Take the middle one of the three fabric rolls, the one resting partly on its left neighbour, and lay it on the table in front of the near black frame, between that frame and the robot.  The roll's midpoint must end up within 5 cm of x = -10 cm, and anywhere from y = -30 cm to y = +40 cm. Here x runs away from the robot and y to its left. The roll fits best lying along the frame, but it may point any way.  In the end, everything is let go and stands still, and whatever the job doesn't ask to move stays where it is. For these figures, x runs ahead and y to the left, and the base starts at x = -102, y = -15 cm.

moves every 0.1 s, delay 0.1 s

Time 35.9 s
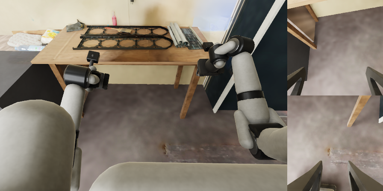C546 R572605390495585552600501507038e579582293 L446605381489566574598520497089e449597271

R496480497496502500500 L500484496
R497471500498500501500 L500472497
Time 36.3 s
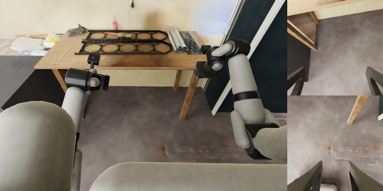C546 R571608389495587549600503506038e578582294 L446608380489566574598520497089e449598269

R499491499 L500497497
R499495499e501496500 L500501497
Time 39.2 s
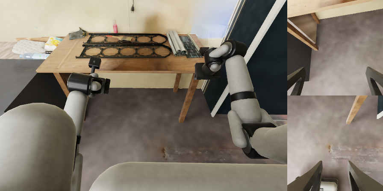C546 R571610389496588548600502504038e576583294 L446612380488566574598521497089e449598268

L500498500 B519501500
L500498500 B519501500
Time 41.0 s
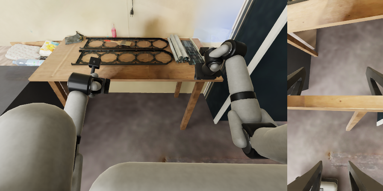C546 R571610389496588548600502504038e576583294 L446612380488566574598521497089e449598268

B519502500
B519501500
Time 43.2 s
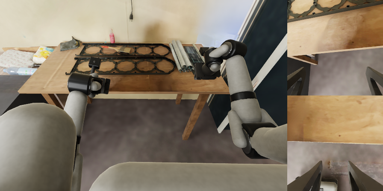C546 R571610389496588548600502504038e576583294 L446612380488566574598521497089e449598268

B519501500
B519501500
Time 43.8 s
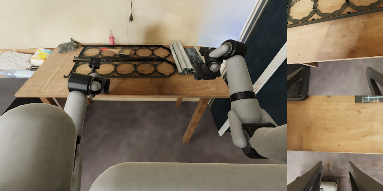C546 R571610389496588548600502504038e576583294 L446612380488566574598521497089e449598268

B519502500
B519501500
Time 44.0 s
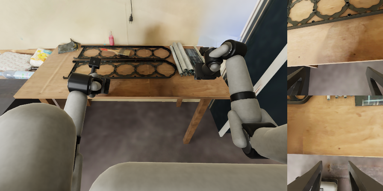C546 R571610389496588548600502504038e576583294 L446612380488566574598521497089e449598268

B519501500
B520501500
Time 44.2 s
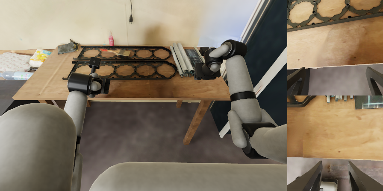C546 R571610389496588548600502504038e576583294 L446612380488566574598521497089e449598268

B520502500
B520502500
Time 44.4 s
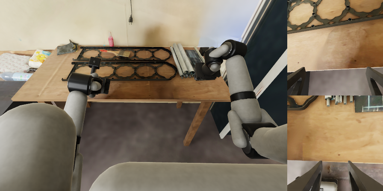C546 R571610389496588548600502504038e576583294 L446612380488566574598521497089e449598268

B519502500
B519502500
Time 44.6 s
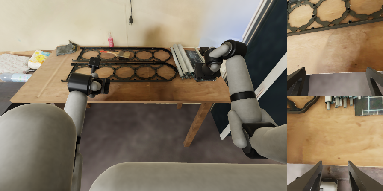C546 R571610389496588548600502504038e576583294 L446612380488566574598521497089e449598268

B519501500
B519501500
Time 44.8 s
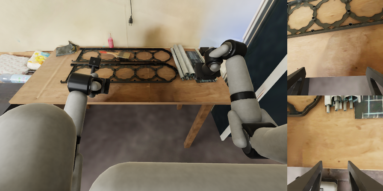C546 R571610389496588548600502504038e576583294 L446612380488566574598521497089e449598268

B519501500
B519502500
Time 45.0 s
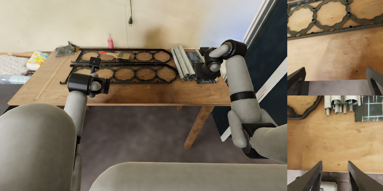C546 R571610389496588548600502504038e576583294 L446612380488566574598521497089e449598268

B519502500
B519502500
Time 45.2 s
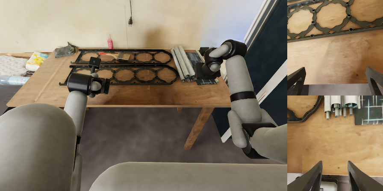C546 R571610389496588548600502504038e576583294 L446612380488566574598521497089e449598268

B519502500
B520501500
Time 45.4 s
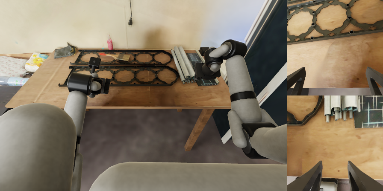C546 R571610389496588548600502504038e576583294 L446612380488566574598521497089e449598268

B520501500
B520501500
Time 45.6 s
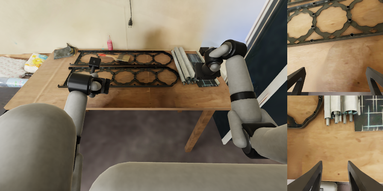C546 R571610389496588548600502504038e576583294 L446612380488566574598521497089e449598268

B519501500
B519502500
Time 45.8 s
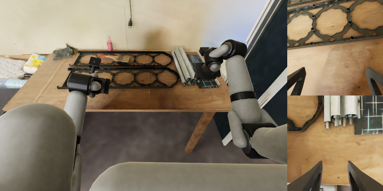C546 R571610389496588548600502504038e576583294 L446612380488566574598521497089e449598268

B519502500
B519502500
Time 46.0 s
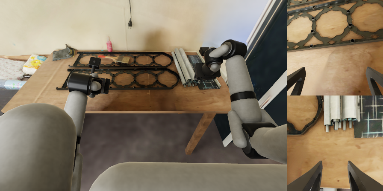C546 R571610389496588548600502504038e576583294 L446612380488566574598521497089e449598268

B519502500
B519501500
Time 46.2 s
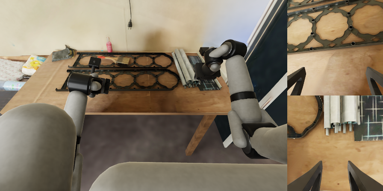C546 R571610389496588548600502504038e576583294 L446612380488566574598521497089e449598268

B519501500
B519501500
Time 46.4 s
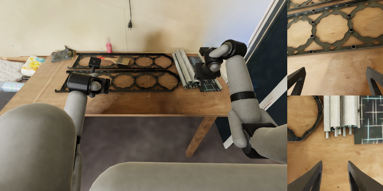C546 R571610389496588548600502504038e576583294 L446612380488566574598521497089e449598268

B519502500
B520502500
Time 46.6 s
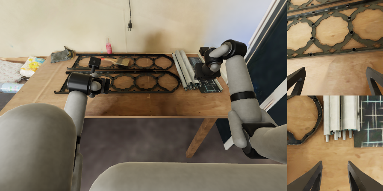C546 R571610389496588548600502504038e576583294 L446612380488566574598521497089e449598268

B520502500
B520502500
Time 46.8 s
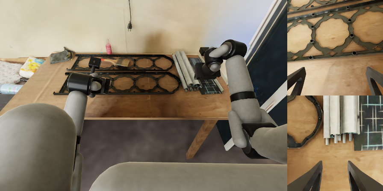C546 R571610389496588548600502504038e576583294 L446612380488566574598521497089e449598268

B519501500
B519501500
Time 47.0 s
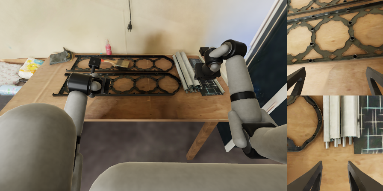C546 R571610389496588548600502504038e576583294 L446612380488566574598521497089e449598268

B519501500
B519502500
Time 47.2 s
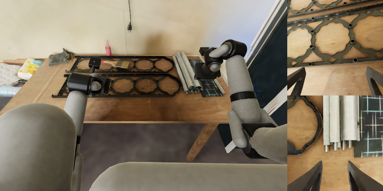C546 R571610389496588548600502504038e576583294 L446612380488566574598521497089e449598268

B519502500
B519502500
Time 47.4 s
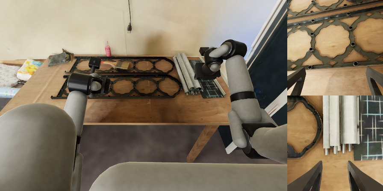C546 R571610389496588548600502504038e576583294 L446612380488566574598521497089e449598268

B519502500
B519501500
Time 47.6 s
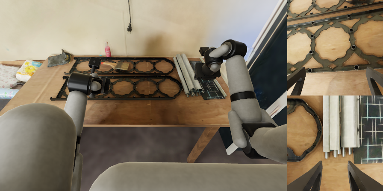C546 R571610389496588548600502504038e576583294 L446612380488566574598521497089e449598268

B520501500
B520501500
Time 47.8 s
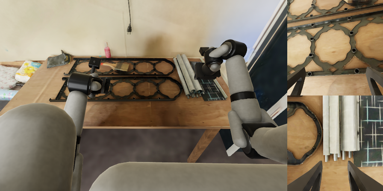C546 R571610389496588548600502504038e576583294 L446612380488566574598521497089e449598268

B520501500
B519502500
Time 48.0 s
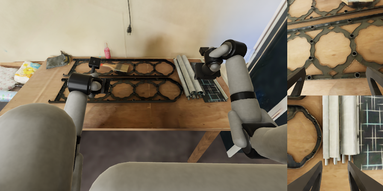C546 R571610389496588548600502504038e576583294 L446612380488566574598521497089e449598268

B519502500
B519502500
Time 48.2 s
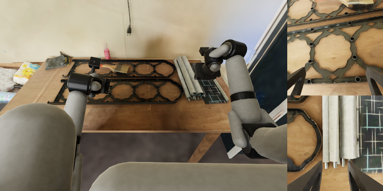C546 R571610389496588548600502504038e576583294 L446612380488566574598521497089e449598268

B519502500
B519501500
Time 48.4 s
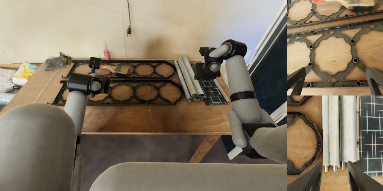C546 R571610389496588548600502504038e576583294 L446612380488566574598521497089e449598268

B519501500
B519501500
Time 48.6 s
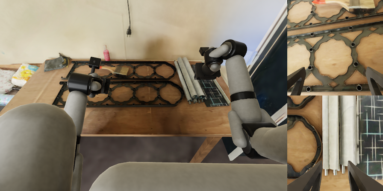C546 R571610389496588548600502504038e576583294 L446612380488566574598521497089e449598268

B519502500
B519502500
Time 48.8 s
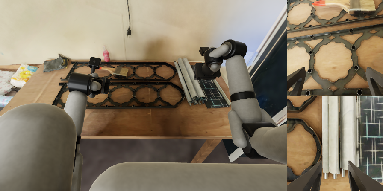C546 R571610389496588548600502504038e576583294 L446612380488566574598521497089e449598268

B519502500
B519502500
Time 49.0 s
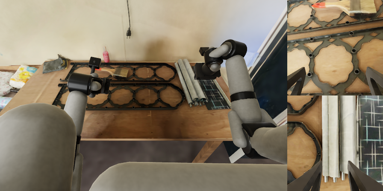C546 R571610389496588548600502504038e576583294 L446612380488566574598521497089e449598268

B520501500
B520501500
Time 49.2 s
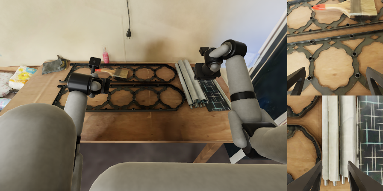C546 R571610389496588548600502504038e576583294 L446612380488566574598521497089e449598268

B520501500
B519502500
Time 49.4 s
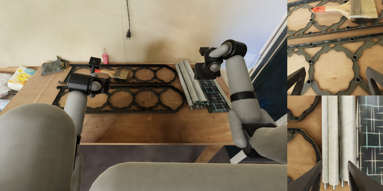C546 R571610389496588548600502504038e576583294 L446612380488566574598521497089e449598268

B519502500
B519502500
